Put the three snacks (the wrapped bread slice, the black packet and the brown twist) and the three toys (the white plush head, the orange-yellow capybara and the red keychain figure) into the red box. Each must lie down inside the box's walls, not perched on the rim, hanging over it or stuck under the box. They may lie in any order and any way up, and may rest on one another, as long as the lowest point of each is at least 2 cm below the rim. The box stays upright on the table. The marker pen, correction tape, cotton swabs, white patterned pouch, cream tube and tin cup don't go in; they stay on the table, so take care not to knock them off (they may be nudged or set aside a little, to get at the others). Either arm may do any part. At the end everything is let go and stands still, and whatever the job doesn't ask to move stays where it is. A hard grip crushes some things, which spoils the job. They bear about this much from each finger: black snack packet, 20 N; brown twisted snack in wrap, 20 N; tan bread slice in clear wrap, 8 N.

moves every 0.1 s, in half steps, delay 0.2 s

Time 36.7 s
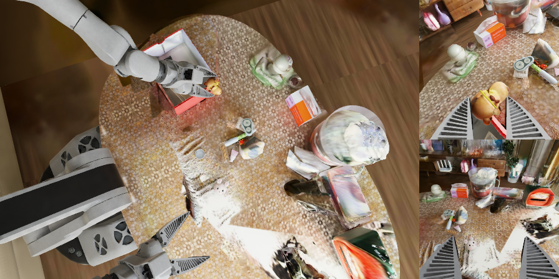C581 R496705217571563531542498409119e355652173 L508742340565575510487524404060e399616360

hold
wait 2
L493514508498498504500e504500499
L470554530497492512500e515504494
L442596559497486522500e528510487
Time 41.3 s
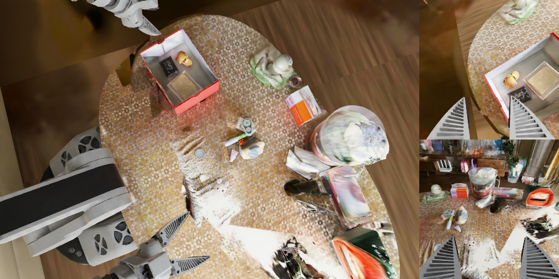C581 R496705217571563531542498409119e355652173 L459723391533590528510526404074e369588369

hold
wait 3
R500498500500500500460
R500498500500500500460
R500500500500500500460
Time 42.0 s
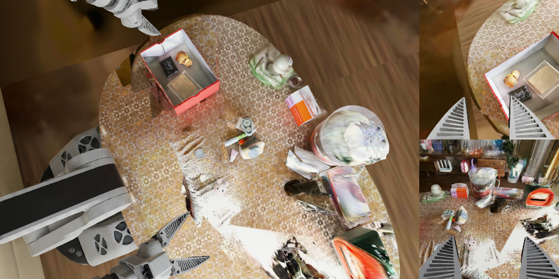C581 R496705217571563531542498409109e355652173 L459723391533590528510526404074e369588369

R500500500500500500460
R500500500500500500460
R500500500500500500484
hold
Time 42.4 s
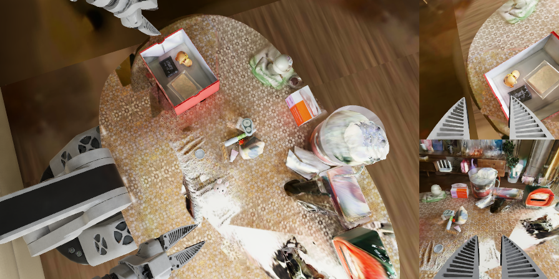C581 R496705217571563531542498409033e355652173 L459723391533590528510526404074e369588369

hold
hold
R500506507501498502500e504504502
R500526527501494504500e516518508
R503554553500486507500e534534515
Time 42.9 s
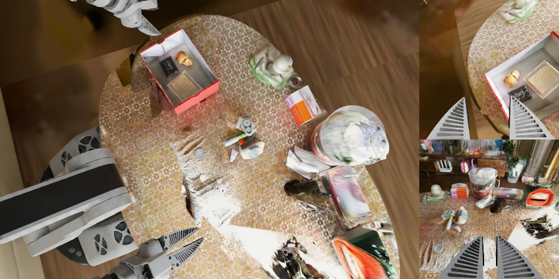C581 R495705217571563532542498409023e356653173 L459723391533590528510526404074e369588369

R502576586503478510500e552548523
R502590609502472513500e573560530
R501598627500466517500e591566537
R500598636496460518500e607566545
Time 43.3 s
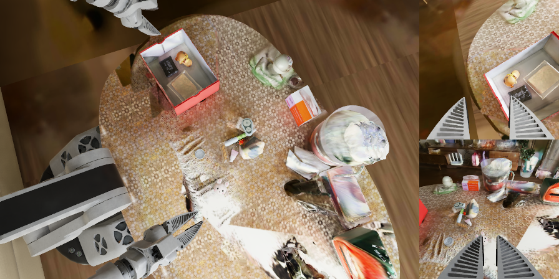C581 R495716227564567538551501414023e361658175 L459723391533590528510526404074e369588369

R501594634493458518500e617560549
R503586623490458517500e627550552
R510576603485460516500e633540553
R519560578478464514500e637528555
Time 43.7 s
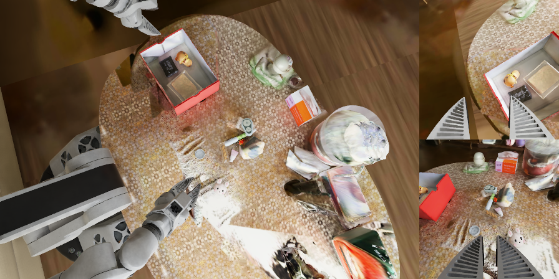C581 R491740256538577552574509433023e383671185 L459723391533590528510526404074e369588369

R533544550474468512500e634514554
R548528527473474508500e627502552
R558514507474482505500e617492545
R560504493475488504500e602486538
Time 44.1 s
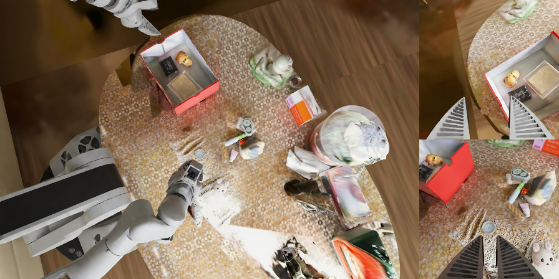C581 R492754270515588545588509453023e408676195 L459723391533590528510526404074e369588369

R561496484478492501500e584484532
R552490486482496499500e564484525
R534490492489498498500e539490515
R518492497e518494507
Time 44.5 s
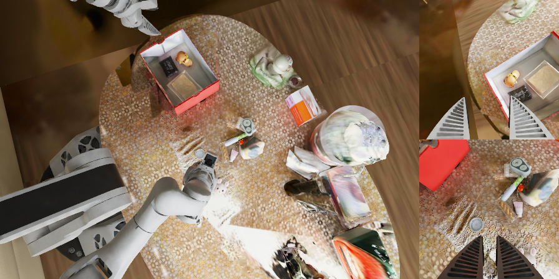C581 R500756269509594532591505460023e425674202 L459723391533590528510526404074e369588369

R506496498
hold
hold
hold
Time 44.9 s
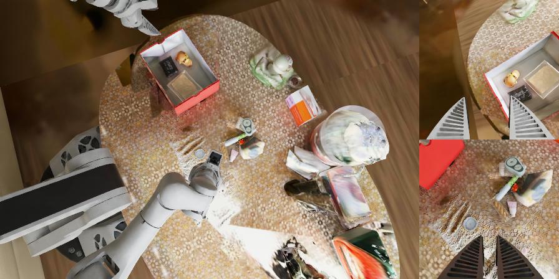C581 R504755268509596528592503460023e430673204 L459723391533590528510526404074e369588369

R500502510500496500500e505498504
R495510534497484500500e518494511
R490520563496468498500e536486518
R493528578494456495500e551480524
R504534575492452493500e563472527
R519536558491452492500e570464530
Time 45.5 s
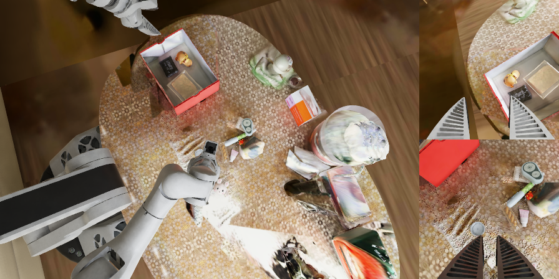C581 R500759276504596526597502476023e434671206 L459723391533590528510526404074e369588369

R544534535489458488500e573460527
R564528512488466487500e572456526
R587518492489476486500e567456519
R594508482492484486500e556460515
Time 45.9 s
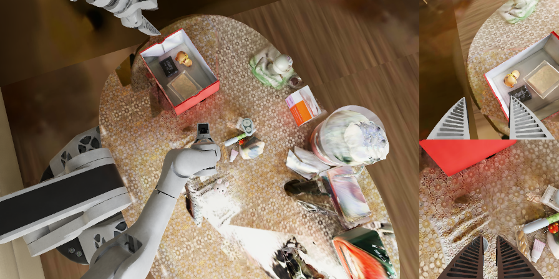C581 R501768286501598519600498509023e446665211 L459723391533590528510526404074e369588369

R588498481496490488500e544468509
R562492489498496491500e528478504
R530492497e513490500
R510496503
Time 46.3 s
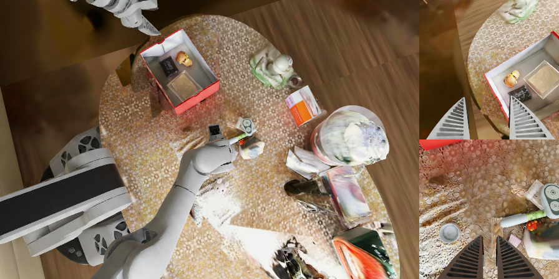C581 R516771282507599514598491520023e456658214 L459723391533590528510526404074e369588369

hold
hold
R498500504
R498500504
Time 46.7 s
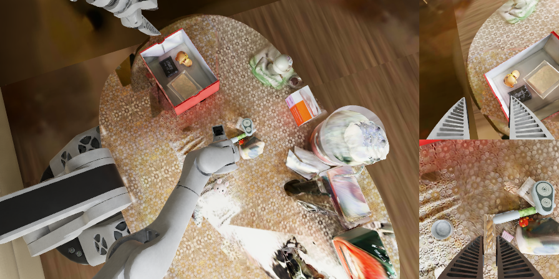C581 R518771282508599514597489520023e457657214 L459723391533590528510526404074e369588369

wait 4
R502510503503498500500e498500504
R505532506507498502500e492500516
R504548505510498503500e486500525
R499540506510498503500e487500520
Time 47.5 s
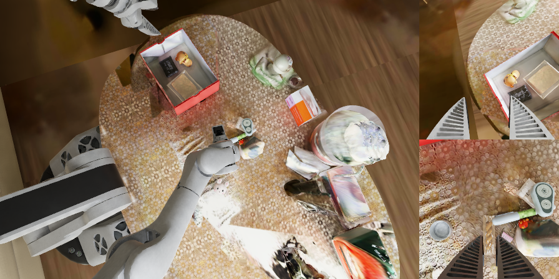C581 R519772282508598515597489521023e457657214 L459723391533590528510526404074e369588369

R491522502e493500510
R493508500
R494504499
R496504498
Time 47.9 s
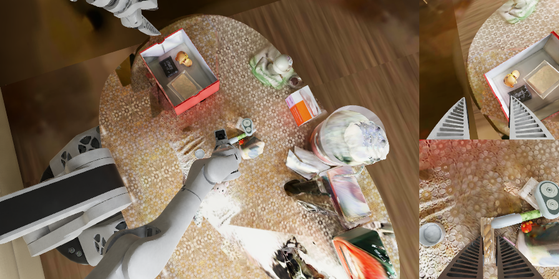C581 R520778283507598521597489521023e456657217 L459723391533590528510526404074e369588369

R498504497
R498504497
R496502498
hold
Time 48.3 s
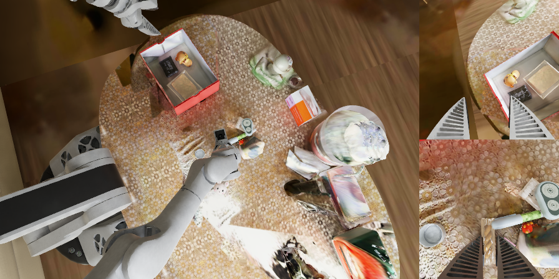C581 R520778284506598521597489521023e456657218 L459723391533590528510526404074e369588369

hold
R501502494
hold
hold
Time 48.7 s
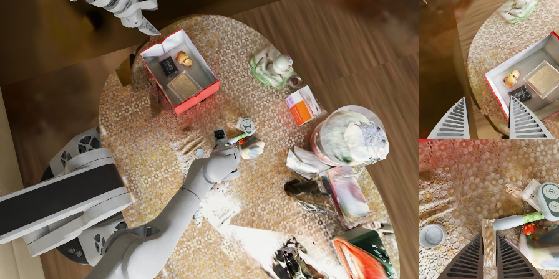C581 R519778284506598521597489521023e455657218 L459723391533590528510526404074e369588369

hold
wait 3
R500500500500500500485
R500500500500500500485
hold
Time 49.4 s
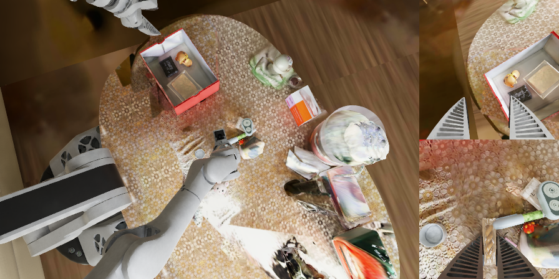C581 R519778283506598521597489521019e455657217 L459723391533590528510526404074e369588369

hold
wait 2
R496480505
R493462510
R483440530503500498500
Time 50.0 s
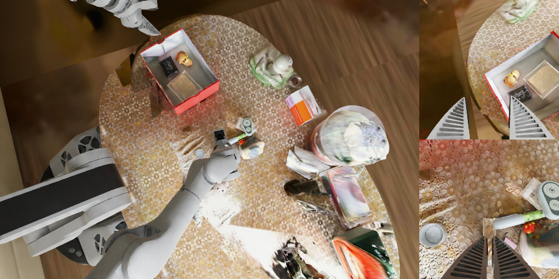C581 R519778284506598521597489521008e456657217 L459723391533590528510526404074e369588369

R473424548508500497500
R465422559509500498500
R464426562509500498500
R463428571510500497500
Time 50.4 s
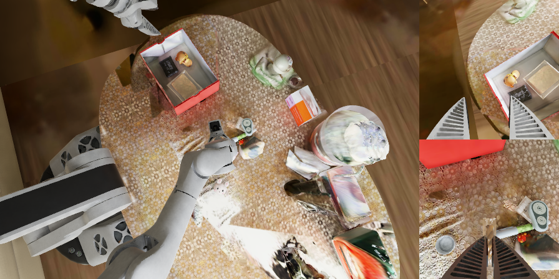C581 R515765291507597524597488521008e457658210 L459723391533590528510526404074e369588369

R461430572509500496500
R457432575509498496500
R456430578510498497500
R457432580510498497500
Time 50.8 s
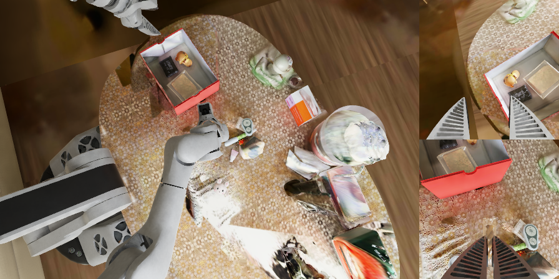C581 R508751304510595529597484519008e456659211 L459723391533590528510526404074e369588369

R461430582510498497500
R461428585510500497500
R463428583509500496500
R477454555506498495500
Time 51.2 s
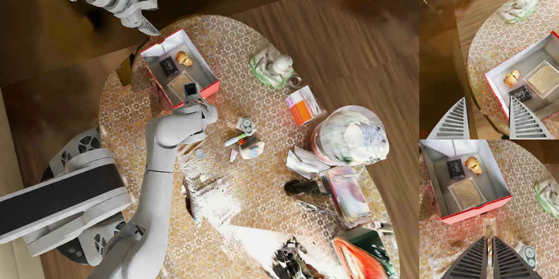C581 R500740317510593535597483519008e455658216 L459723391533590528510526404074e369588369

R492480523
R502494506
R502496503
R504496502
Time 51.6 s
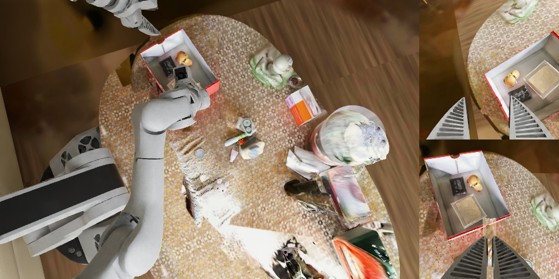C581 R494731327512591539596480518008e453656221 L459723391533590528510526404074e369588369

R504496502
R502496503
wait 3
R498504504e498500501
R486518515502500503500e492502506
R469536531507500510500e486504511
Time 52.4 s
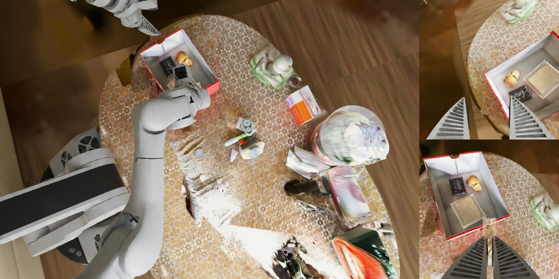C581 R495731328513591539596479518008e453656222 L459723391533590528510526404074e369588369

R453548548510500513500e478504517
R442560559512504516500e470506523
R433562571517508520500e465506527
R429562576521516522500e459506526
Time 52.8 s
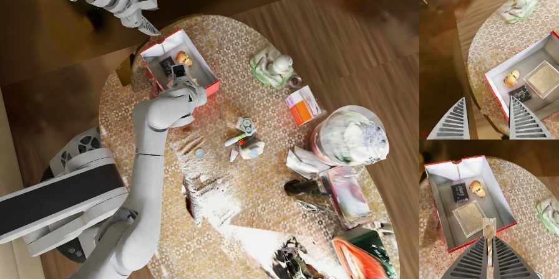C581 R490738335508590543597483516008e450656224 L459723391533590528510526404074e369588369

R434558575521524522500e456506528
R445556567520532523500e455502529
R458554554517540522500e456500528
R473554538513546520500e456500525
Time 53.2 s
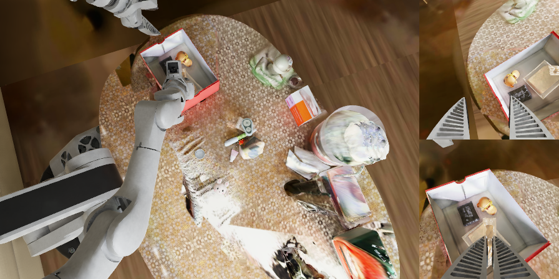C581 R478749349503584555600496501008e443657230 L459723391533590528510526404074e369588369

R486552518509546518500e458500524
R492554499505544516500e462500519
R495550486501540514500e469498516
R497540482498532511500e477498512
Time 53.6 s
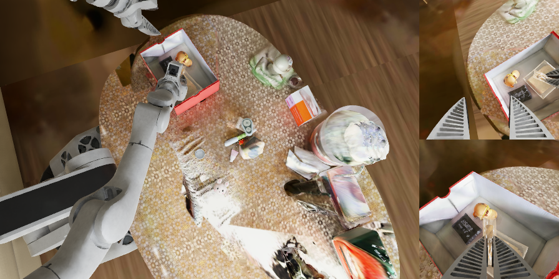C581 R476760356511580559595509469008e436656235 L459723391533590528510526404074e369588369

R496526488498518507500e485498506
R492512496500506503500e492500503
hold
hold
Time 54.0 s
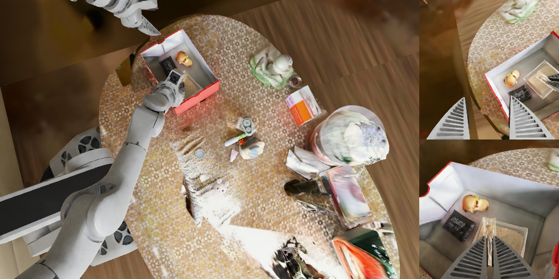C581 R475767352517581556587514452008e432656238 L459723391533590528510526404074e369588369

R496504498
R496504498
R499502498
hold
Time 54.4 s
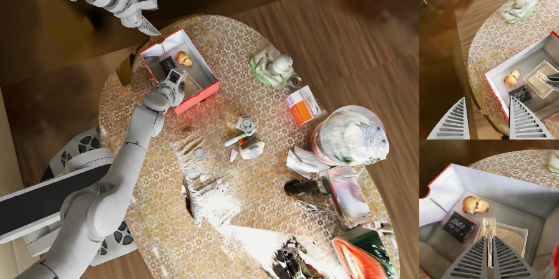C581 R475766353517581556587514452008e431656238 L459723391533590528510526404075e369588369

hold
hold
R500500500500500500516
R500500500500500500516
R500500500500500500509
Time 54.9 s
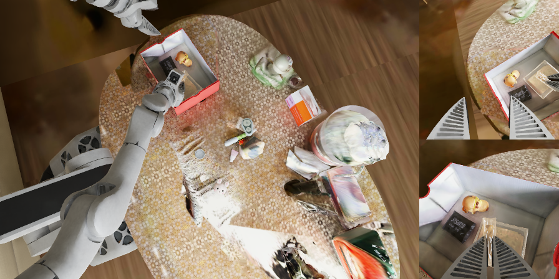C581 R475767353517581556587515452011e431656237 L459723391533590528510526404075e369588369

hold
hold
hold
R501470492
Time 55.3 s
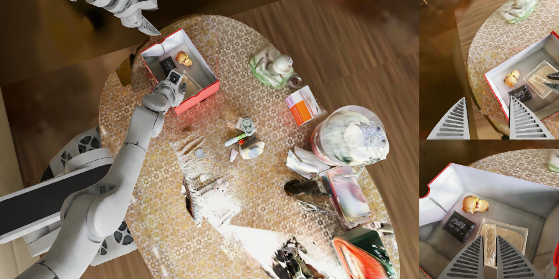C581 R475767353517581556587515452022e432657236 L459723391533590528510526404075e369588369

R501442484
R504422469498508501500
R514408462496516501500
R518404464496518501521
R520404470496518501521
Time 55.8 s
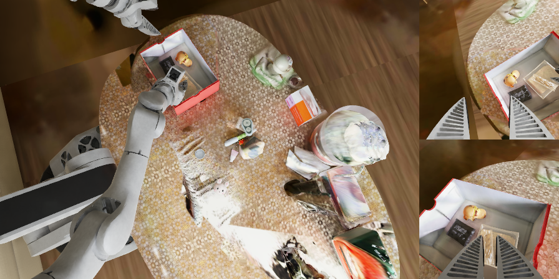C581 R478752350521581555584514447022e434662229 L459723391533590528510526404075e369588369

R506446485496508501511
R488484501
R490500500
R494500499
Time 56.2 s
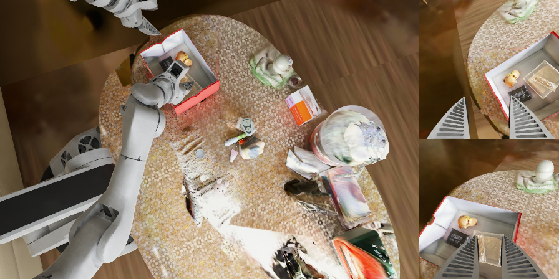C581 R483737345527582551578512439042e433663227 L459723391533590528510526404075e369588369

R494500499
hold
hold
hold
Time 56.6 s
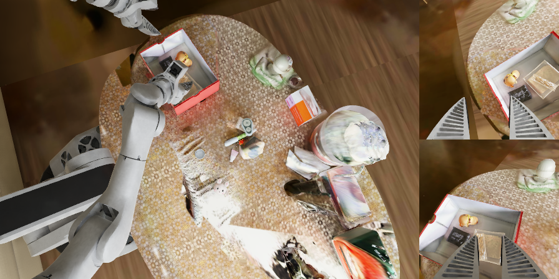C581 R482738345526582550578512439042e433663226 L459723391533590528510526404075e369588369

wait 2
R565548441498518504500e505514474
R701646288492554503500e516536415
R663628311490544500500e512532426
R675642230485548496500e510530407
R621586316493534498500e506520435
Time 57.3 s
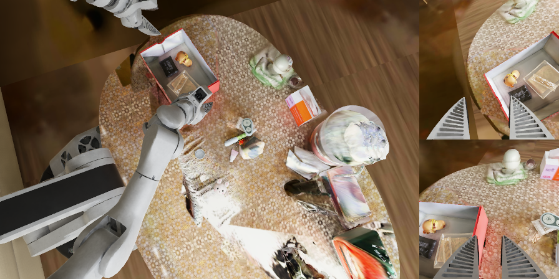C581 R500748329532583545567514427042e434666221 L459723391533590528510526404075e369588369

R601578308486528495500e504514439
R548536408496514498500e501508469
R524520452496506498500
R499504498
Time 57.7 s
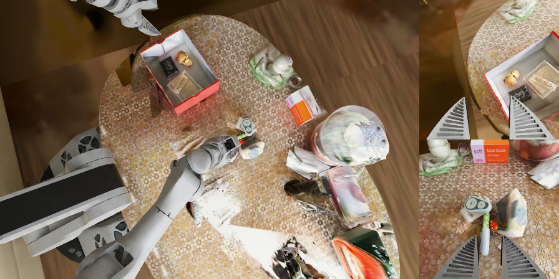C581 R528768287544585528546506411042e436670207 L459723391533590528510526404075e369588369

hold
hold
R501512504e501500504
R509532508e507492520
R520542513e516486531
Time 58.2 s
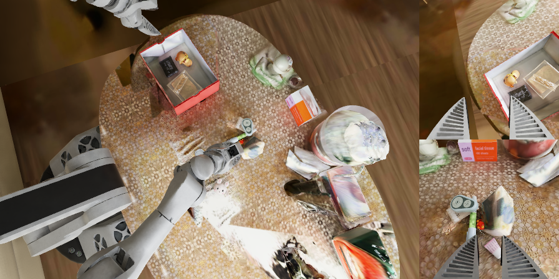C581 R529770284544585527545505411042e437670206 L459723391533590528510526404075e369588369

R521528514e516486528
R516506508e508494514
R509494506
R506494505
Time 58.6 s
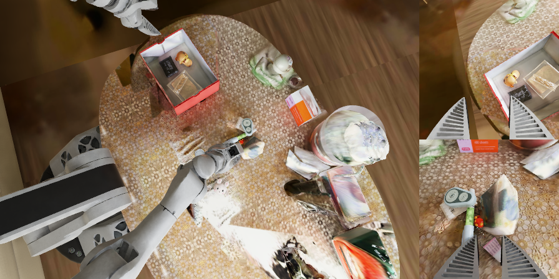C581 R531777285544586527545505411042e439668210 L459723391533590528510526404075e369588369

R505496504
R507494502
R507494502
R505496504
R504498502
hold
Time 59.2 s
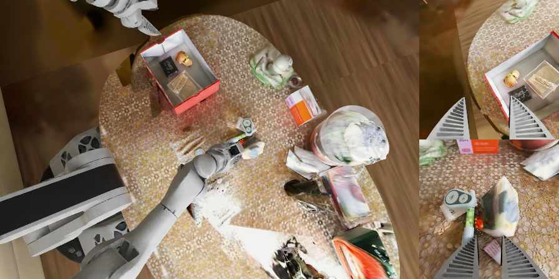C581 R531777285544586527545505411042e439668211 L459723391533590528510526404075e369588369

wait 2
R499500506
R500500513
R502500516
R503498518
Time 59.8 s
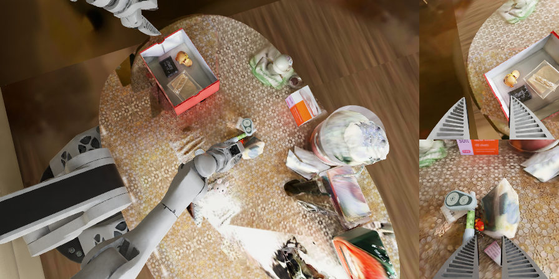C581 R532777286544585527545505411042e439668211 L459723391533590528510526404075e369588369

R502498513
R506498511
R509500508
R509500508
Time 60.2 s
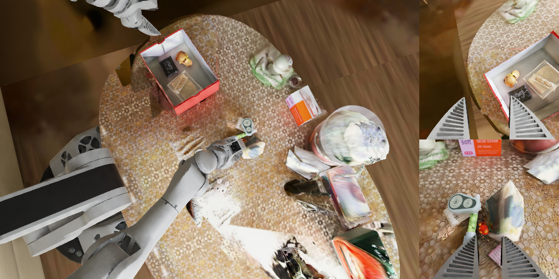C581 R533777289544585527544505411042e440666214 L459723391533590528510526404075e369588369

R507500510
R506500508
R505498506
R506498505
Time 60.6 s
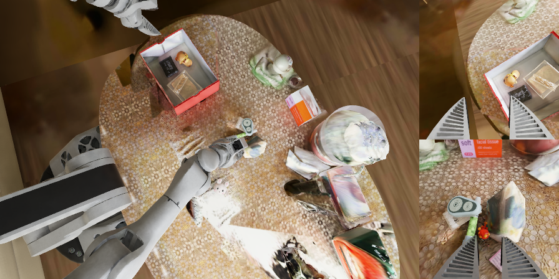C581 R534777290544585527544505411042e442665217 L459723391533590528510526404075e369588369

R506500505
R508500507
R508500507
R508500507
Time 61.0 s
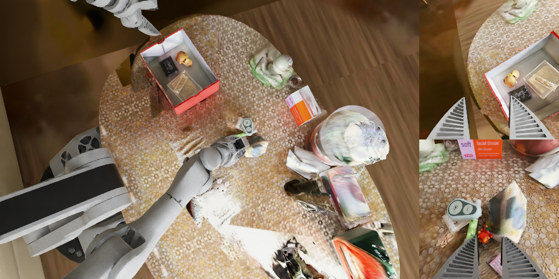C581 R536777291544585527544505411042e443664218 L459723391533590528510526404075e369588369

R506500505
R506500505
R506502505
R506502505
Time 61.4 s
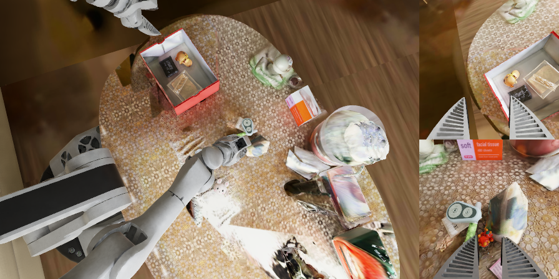C581 R537777292544585527544505411042e444662221 L459723391533590528510526404075e369588369

R502500503
hold
hold
hold
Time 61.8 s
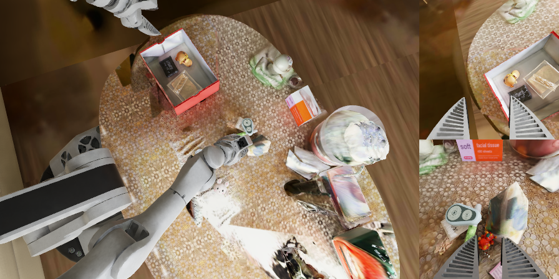C581 R538777292545585527544505411042e445661222 L459723391533590528510526404075e369588369

hold
R502502493500500500495
R505502486500500500495
R507502482500500500495
R501506482
R498506487498500501495
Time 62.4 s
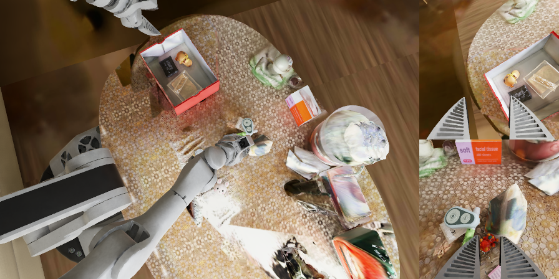C581 R540776291545585528545505411036e446661222 L459723391533590528510526404075e369588369

R494506492500500503495
R494506495501500502495
R494506495501500502495
R494508495500502503495
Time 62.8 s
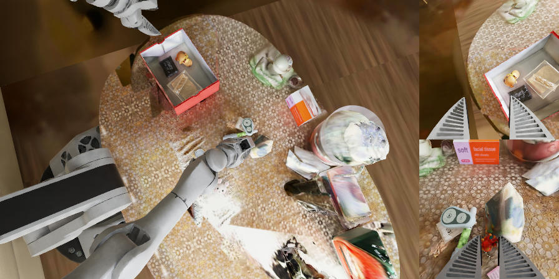C581 R541776290545585528545505411030e446661220 L459723391533590528510526404075e369588369

R495508496500502503495
R495506496498500501495
R488486497498500501508
R482468499
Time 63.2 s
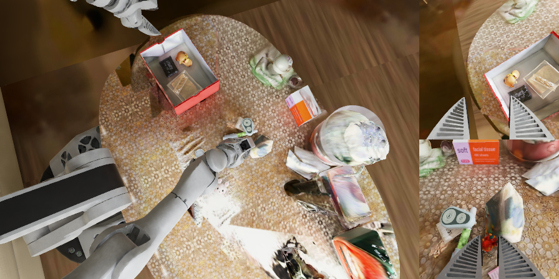C581 R541776290545585528545505411029e446662220 L459723391533590528510526404075e369588369

R465442517500494500495
R451424532499488498495
R445418544499486498495
R500500500500500500495
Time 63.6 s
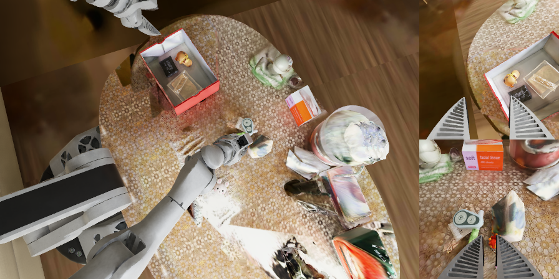C581 R536766293545585528547504412021e443665215 L459723391533590528510526404075e369588369

R500500500500500500495
R497482502
R492482513
R495504496
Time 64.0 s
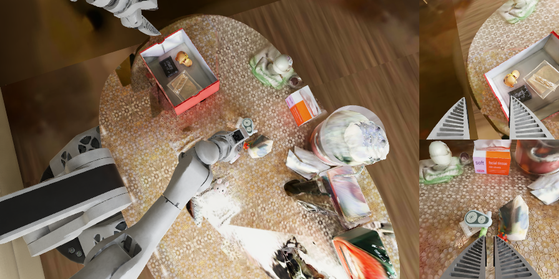C581 R534761296545584529550503413014e442666213 L459723391533590528510526404075e369588369

R496504498
R496504498
R496502498500500500527
R498500497500500500527
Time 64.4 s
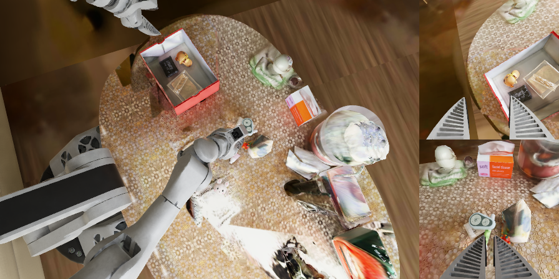C581 R533759297545584529551503414014e441666213 L459723391533590528510526404075e369588369

R499500498500500500515
hold
hold
hold
